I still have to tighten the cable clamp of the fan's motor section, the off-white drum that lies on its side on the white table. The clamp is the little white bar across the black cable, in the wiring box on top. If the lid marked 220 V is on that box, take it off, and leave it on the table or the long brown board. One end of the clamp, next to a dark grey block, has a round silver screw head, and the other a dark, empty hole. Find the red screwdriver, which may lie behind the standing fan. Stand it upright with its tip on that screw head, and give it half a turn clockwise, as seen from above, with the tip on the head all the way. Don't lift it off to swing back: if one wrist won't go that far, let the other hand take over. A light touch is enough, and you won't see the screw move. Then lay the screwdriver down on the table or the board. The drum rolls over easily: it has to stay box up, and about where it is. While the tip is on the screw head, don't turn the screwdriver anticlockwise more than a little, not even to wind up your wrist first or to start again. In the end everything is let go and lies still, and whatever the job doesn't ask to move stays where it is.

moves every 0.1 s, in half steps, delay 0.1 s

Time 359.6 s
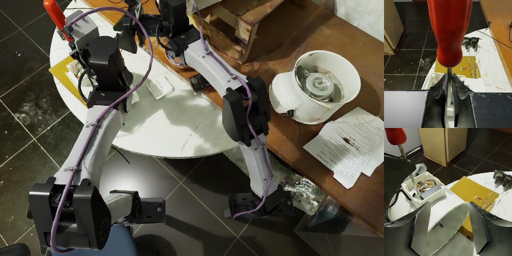C568 R440629373400500504504502600056 L421626357426502567567501574005

L500502500500506500496
hold
L500502502498504500496
L500502502498504500496
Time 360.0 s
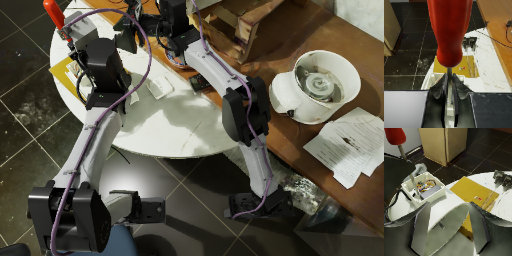C568 R440629373400500504504502600056 L421626357428502569569501572005

L500502502498506500496
L500502502500506500496
L500502502500506500496
hold
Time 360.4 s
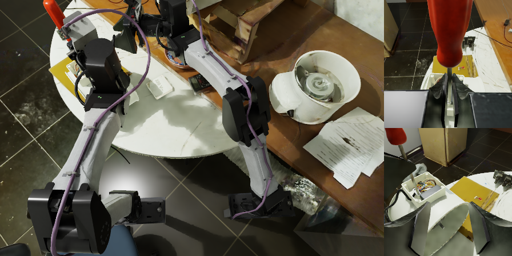C568 R440629373400500504504502600056 L421626357430502571571501570005

L500502502500506500496
L500502500500506500496
L500502500500506500496
L500502500498506500496
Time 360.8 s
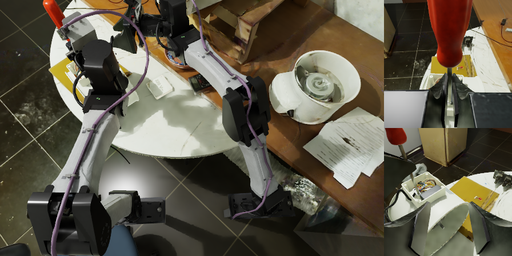C568 R440629373400500504504502600056 L421626357432502573573501568005

hold
hold
hold
hold
